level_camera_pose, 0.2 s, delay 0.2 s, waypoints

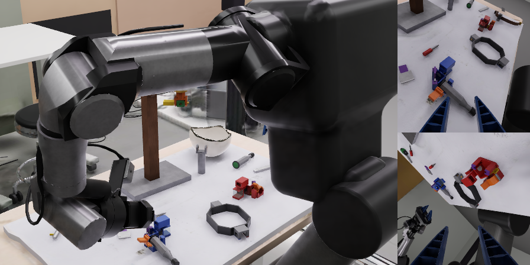R 205 612 1394, -53 53 -66, 75 65 -8, 38. L -114 635 1005, 38 49 78, 92 -25 -29, 30. Camera 768, 0 40 92, 100 0 0
R551653599447553434575565492038 L472659501538549578592475471030

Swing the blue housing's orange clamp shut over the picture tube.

R551653599447553434575566492038 L470659499552557564584482448029
